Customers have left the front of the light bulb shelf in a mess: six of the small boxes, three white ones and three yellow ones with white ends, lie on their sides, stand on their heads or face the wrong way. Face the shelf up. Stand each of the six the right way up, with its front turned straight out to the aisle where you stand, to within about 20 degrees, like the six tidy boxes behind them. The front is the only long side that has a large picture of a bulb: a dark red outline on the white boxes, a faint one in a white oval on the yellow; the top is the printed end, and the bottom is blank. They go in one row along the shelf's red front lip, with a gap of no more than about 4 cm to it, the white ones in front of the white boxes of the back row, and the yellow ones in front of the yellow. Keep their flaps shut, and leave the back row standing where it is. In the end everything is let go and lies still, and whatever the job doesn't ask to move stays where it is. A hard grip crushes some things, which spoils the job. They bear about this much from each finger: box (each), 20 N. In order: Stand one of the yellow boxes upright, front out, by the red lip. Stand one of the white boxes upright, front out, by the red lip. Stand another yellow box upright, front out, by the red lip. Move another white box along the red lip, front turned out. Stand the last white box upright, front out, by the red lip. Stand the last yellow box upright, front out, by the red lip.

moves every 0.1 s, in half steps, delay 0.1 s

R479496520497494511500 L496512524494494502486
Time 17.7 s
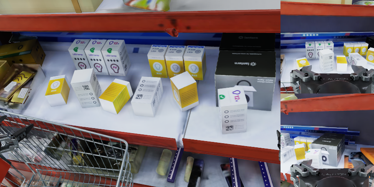C543 R560627352493529596600504506101e542628197 L397624383545532584589497454101e344619234

R457492539496490522500 L492524548488486503486
R453488548496488524500e565496543 L494524555488486503489e451488573
R454490545496488524500e571482539 L498524552488488503500e445472573
R458496542495490520500 L495528551489488505500
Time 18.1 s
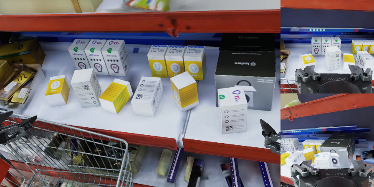C543 R550626360480529594597521514101e550628204 L395629393535540585593495464088e339619245

R457496541495490520500 L495528549488488503500
R457492541496490522500e554488546 L495528549488486503500e463474578
R461492541496492522500e563474541 L493526552488486503500e456458582
R461498539494490518500 L495528549489488505500
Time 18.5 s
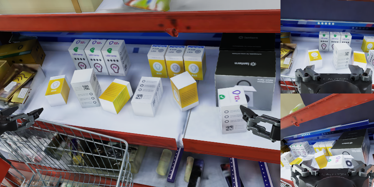C543 R540624368469528591591537519101e559627213 L394634403526547584596495474088e332616261

R459496540495490520500 L491526550488488503500
R459494542496492522500e545482552 L492528548488488503500e479464582
R459492542496492522500e553470550 L491528550488486503500e477452585
R461498539493490519500 L488530549489486505500
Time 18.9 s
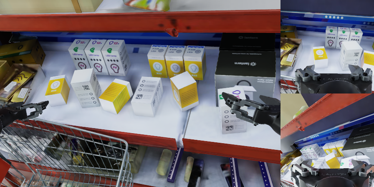C543 R531623375460526588583550523101e567625222 L392638412518553583598495482088e329612275

R461496541493490520500 L491530550488488503500
R459492542495490520500e534484557 L493532550488488503500e515506571
R459492542496490522500e535476555 L491530550488486503500e516502568
R463496541495490520500 L488530549488488503500
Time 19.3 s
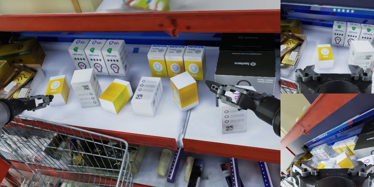C543 R522622383450522584573563527101e573623233 L391643422509560580600496492088e331612290

R461496541495492520500 L493532550490488503500
R476496527497496511500e520482534 L495522528494492502500e510494537
R479496522497496511500e529468530 L498518523496496501500e499478533
R478498525497494511500 L489518530495494503500
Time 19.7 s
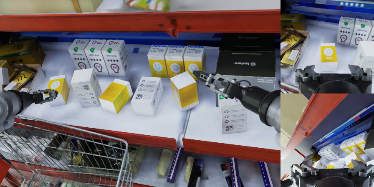C543 R514621389443518580563572528101e575622242 L390648430503564577600497498088e335614300

R474498526497492513500 L494522531494494502500
R486498516498496507500e516478523 L498514517e497480521
R491498513500498506500e525466516 L495512514e488466518
R490500511499496504500 L493512512
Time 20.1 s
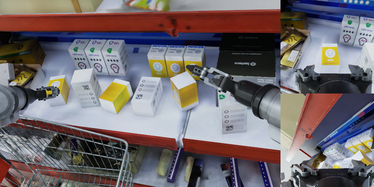C543 R510620393439515578556577530101e578620248 L389650435500566576600498501088e337612305

R487502512498496507500 L497516511498498501500
R489496513498498507500 L499510513
R489498511497498505500e515478517 L499510513e494474518
R490498511499498504500e519470518 L499510513e491466519
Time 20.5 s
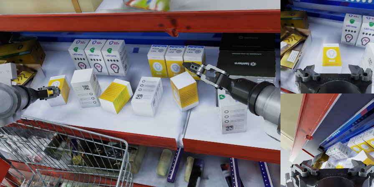C543 R507619395437513576552580530101e578619251 L389652437500566575600498502088e337611307

R492500510499498504500 L492510510
R494502508 L499510504
R499500502 L499502504
Re509486502 Le498490507
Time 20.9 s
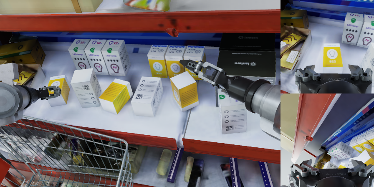C543 R506619397436512576550581530101e580616253 L388654439499566575600499502088e335607309

Re509486502 Le498490507
hold
hold
hold
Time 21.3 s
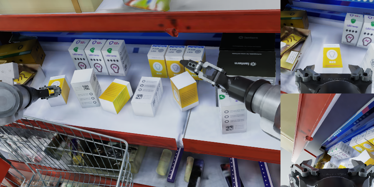C543 R506619397436512576550581530101e581615253 L389654439499566575600499502088e335606310

hold
hold
hold
hold
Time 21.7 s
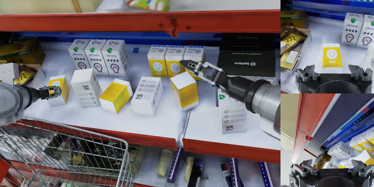C543 R506619396436512576550581530101e581615253 L389654439500566575600499502088e336607311

hold
L502518522498498501495
L502538547498498501495
L504542545498498499491
L494540541498498501491e520502528
L495534543500500500491e516496529
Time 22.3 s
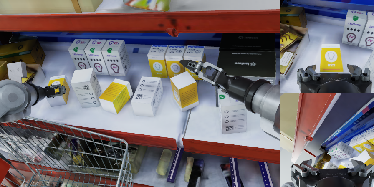C543 R506619396436512576550581530101e581615253 L390660446499567574600498503080e340609315

L494530531501500502491
L493524520501498502491
L498518517500500500491
L501510510500500500491e503492512
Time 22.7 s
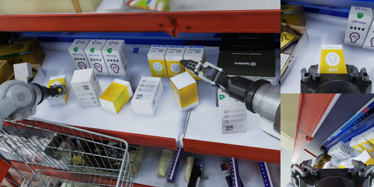C543 R506619396436512576550581530101e581615253 L389665452499566575600498503069e343609319

L499504504500500500491e498490507
L498500501498500501491
L496500499498500501491
L498498501500500500491
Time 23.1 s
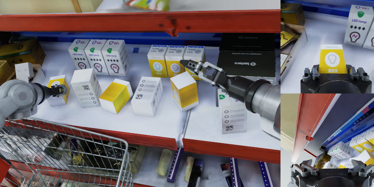C543 R506619396436512576550581530101e581615253 L389666453499567574600498502056e343608320

L498500501500500500491
L500500500500500500491
L500500500500500500495
L500472500500500500495
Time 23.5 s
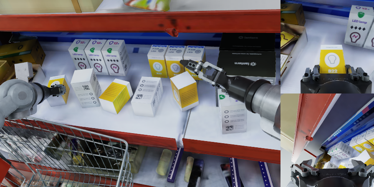C543 R506619396436512576550581530101e581615253 L389666453499567574600498502054e343608320

L500444500500500500495
L501450504502500499506
L503480503
hold
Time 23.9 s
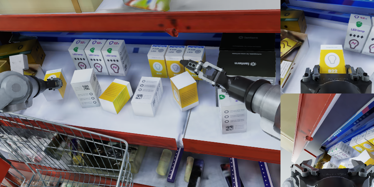C543 R506619396436512576550581530101e581615253 L389659454499567574600498503054e341606319

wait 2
R500500500500498500495 L507488471504508499500
R500500500500498500495 L512474445507516496500
R501502502500500500491 L511472447507516496500
R498502501500500500491e511480503 L515468448508516498500
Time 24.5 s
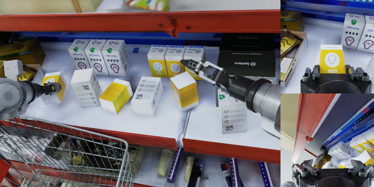C543 R506619397435512575550581530095e582614254 L389656446506564576600497495054e335601313

R498502501500500500491e513476503 L517468440508520498500
R499500498499500498491 L516462436510522497500
R498498501500500500491 L518462437509522495500
R498498499500500500491 L522464434509522495500
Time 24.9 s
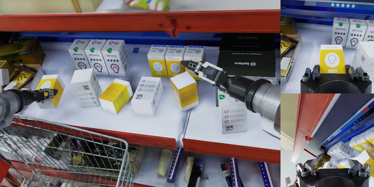C543 R506619397436512576550581530085e583612254 L392650435517560578598495482054e328593303

R500500500500500500491 L521464439510520497500
R502500499500500500492 L528464443510522497500
R500500500500500500495e511480503 L536464443512524497500
Re511478503 L531472452510520497500
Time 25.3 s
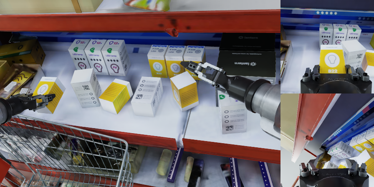C543 R506619397435512575550581530073e583611254 L398642422532552579594494465054e322580294

L545474465510522497500
L557468474512526497500
L545476482508518498500
L545480492508516498500
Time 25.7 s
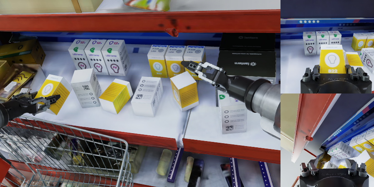C543 R506619397435512575550581530073e584610254 L407637417545547576587495451054e321575291

L563474496512522497500
L545480498510516497500
Re507486502 L541484506510514497500
Re507486502 L556482508510518497500
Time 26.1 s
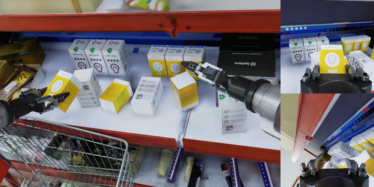C543 R506619397435512575550581530073e584609254 L417634416555541573580498440054e321579293

L565482510511520495500
L559482511512520497500
L557488512510518497500
L557488514509518495500e521556525
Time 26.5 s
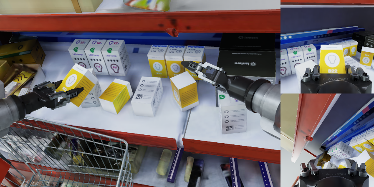C543 R506619397436512575550581530073e585608254 L429631417565536567572501430054e324586297

L559490513509518495500e524558527
L554490515509518495500
L556488514510518497500
L554490515510516497500
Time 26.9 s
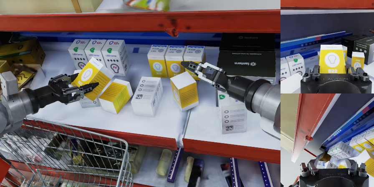C543 R506619397435512575550581530073e585607254 L441629419575530559561504421054e329596304

L557490512509518495500
Re505488503 L557492514509518495500
R492502510e501498512 L556492514509518495500
R484504519 L557492512509518495500
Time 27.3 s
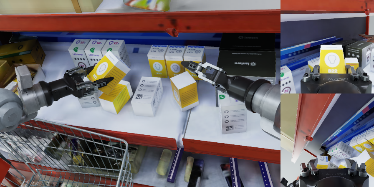C543 R505619397436512576550581530073e585607255 L454627421583524551550508414054e335604311

R480506524 L556492514509516495500
R480506524 L557492512509516495500e547538537
R480504524 L556492510507516496500e549536535
R481504524 L556488510507516496500
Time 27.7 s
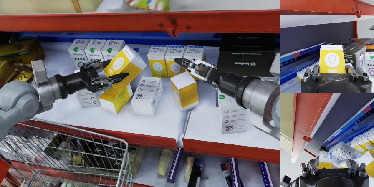C543 R501620402435512575550581530073e583611261 L468625423590518539538512408054e345611320

R481506524 L555488506509516495500
R480508524 L556490501507516496500
R480506524 L555494489505512497500
R483506523 L548490485505508497500
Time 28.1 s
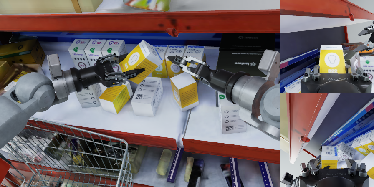C543 R497621406435512575550581530073e581614265 L478623422594514531529516406054e352614325

R490504515 L531496485
R486506516 L521494486
R481506522 L516494483
R479506522 L517496479
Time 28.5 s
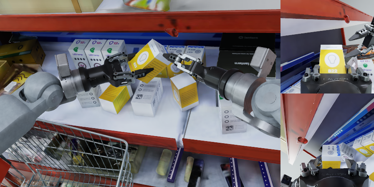C543 R494621410435512575550581530073e578616270 L484622419595512529527517405054e355616327

R486506518 L514496482
R490504515e498496517 L511496487
R491504513e500494516 L510498489
R491504513 L508500490
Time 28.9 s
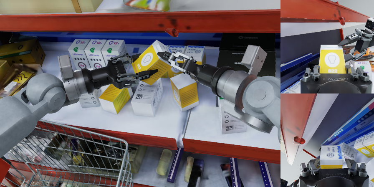C543 R491622413435512575550581530073e576617274 L487622417595512529527517405054e355616326

R491504513 L510498489
R491504513 L510498489e505510495
R494502508 L506498492e505510495
R497504503 L503496495
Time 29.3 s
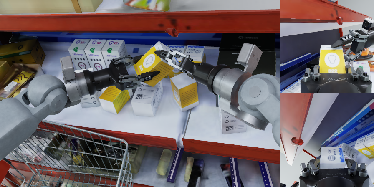C543 R490622415435512575550581530073e575618276 L488622415595513529527517405054e355617326

L501496498
hold
hold
R501502502500500500495
R499502504500500500495
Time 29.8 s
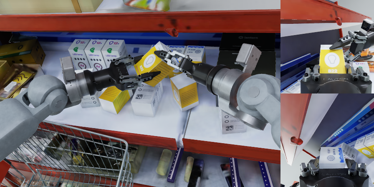C543 R490622415435512575550581530072e575618276 L488622415595512529526517405054e355617326

R499500502500500500494
R500500500500500500494
R500500500500500500494
R500500500500500500494
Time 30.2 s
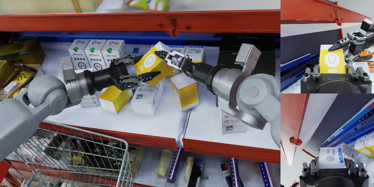C543 R489623416435512575550581530065e575618277 L488621415595512529526518405054e355617326

R500500500500500500494
R500500500500500500494
R500500500500500500494
R500500500500500500494
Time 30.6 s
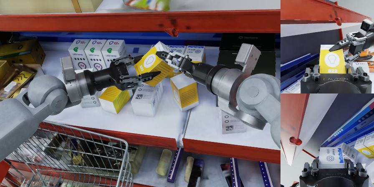C543 R489623416435512575550581530057e575618277 L488621415595512529526518405054e355617326

R500500500500500500494
R502500499500500500494
R502502499500500500494
R502502499500500500495
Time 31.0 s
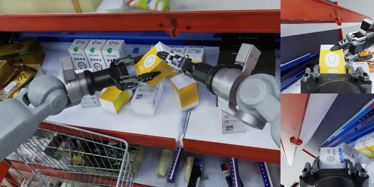C543 R489622416435512575550581530054e575618277 L488622415595512529526518405054e355617326

R500502500500500500495 L498500501500500500540
R500500500500500500506 L498500501500500500540
L469498492500500500532
L440494483500500500513
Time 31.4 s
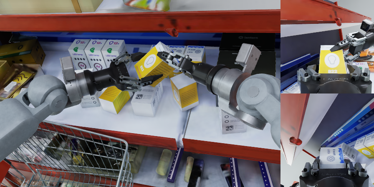C543 R490623416435512575550581530054e575618277 L487621414595512528526517405092e353617324

L454498490
L461496488
L449496480
R498506494504494493500 L430498486499496502500
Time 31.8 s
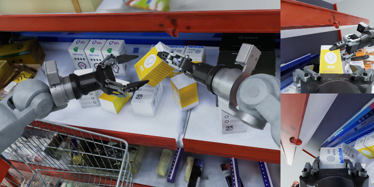C543 R490623416435512575550581530054e575617277 L476620411595512529526518405094e346613319

R497512490507488488500 L436498486497494503500
R499518488509484481500 L441506495489484507500
R498520486513482478500e517468510 L443512505484474510500e461478457
R498520484513482478500e519464509 L452512505482472511500e469482461
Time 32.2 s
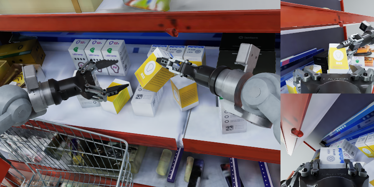C543 R489626413429515569555572542054e577615277 L462622411590519538537512408094e337608311

R500522484512482476500 L458510507482472511500
R495522483514482475500 L459512509482470511500
R497522482515482477500 L459514509480470510500
R497522482513482478500 L461516508480470510500
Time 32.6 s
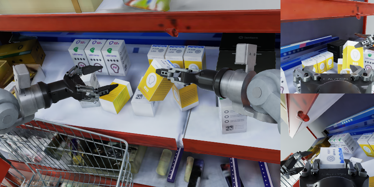C543 R488631409423521560560557556054e579610279 L453625413578532554556502417094e333604306

R498522484513482478500 L462514512482468509500
R496520485515482477500 L463516510480470510500
R498520486515482477500e509470516 L463516510480470510500
R497520488515482477500e507468519 L462512514482470509500
